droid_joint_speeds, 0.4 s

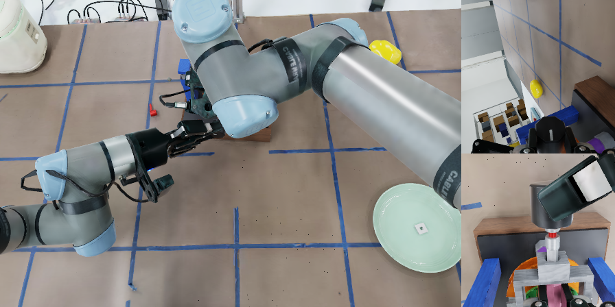R joints 115 -65 86 -126 -97 -150, 605 18 193, 28 -1 -96, 10 100 2, 17. L joints -87 -115 -133 27 32 142, 516 37 189, 44 -83 -35, 6 41 -91, 30. Camera 177 -28 802, 42 4 -91, -1 -100 -5

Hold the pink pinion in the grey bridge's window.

[0.00, 0.00, 0.00, 0.00, 0.00, 0.00, 0.94, -0.01, -0.04, 0.07, -0.02, 0.01, -0.02, 0.79]
